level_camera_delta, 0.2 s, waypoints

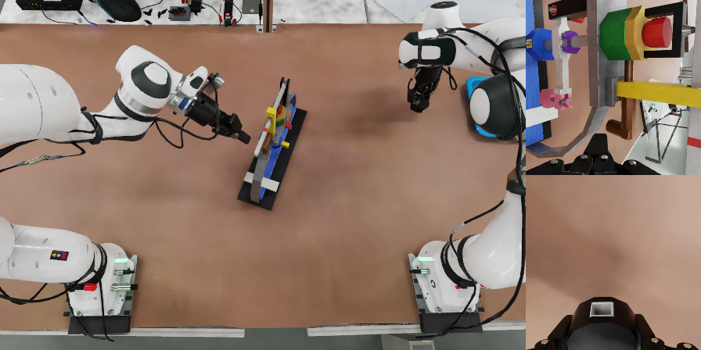R 577 984 658, 18 93 -32, 82 3 57, 57. L -48 779 409, 77 57 -30, 53 -82 -20, 0. Camera 1046, 0 93 36, 100 0 0

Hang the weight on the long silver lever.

R440456435500508516460 L458456538507510502500
